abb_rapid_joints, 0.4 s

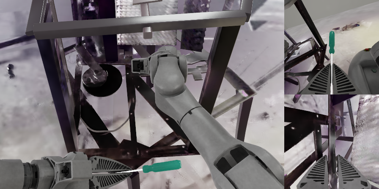R joints -9 5 -35 -46 -71 -31 41, 773 -71 583, 68 -6 -73, 73 2 68, 30. L joints 68 58 13 -118 -10 1 -46, 371 52 629, 24 -80 -56, -95 -9 -28, 4. Camera 52 17 1448, 56 -1 -83, -2 -100 0
T_ROB_R: MoveAbsJ [-9.4,5.2,-35.4,-45.8,-70.6,-30.9,40.7], vmax, fine, tool0;
T_ROB_R: g_MoveTo 30.4;
T_ROB_L: MoveAbsJ [67.6,58.0,12.6,-118.3,-9.9,0.6,-45.7], vmax, fine, tool0;
T_ROB_L: g_MoveTo 3.7;

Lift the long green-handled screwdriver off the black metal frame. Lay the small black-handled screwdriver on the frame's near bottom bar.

T_ROB_R: MoveAbsJ [-7.7,6.1,-35.0,-41.4,-69.2,-29.3,37.9], vmax, fine, tool0;
T_ROB_R: g_MoveTo 26.8;
T_ROB_L: MoveAbsJ [71.3,61.0,7.7,-111.3,-12.9,-8.0,-48.3], vmax, fine, tool0;
T_ROB_L: g_MoveTo 0.0;
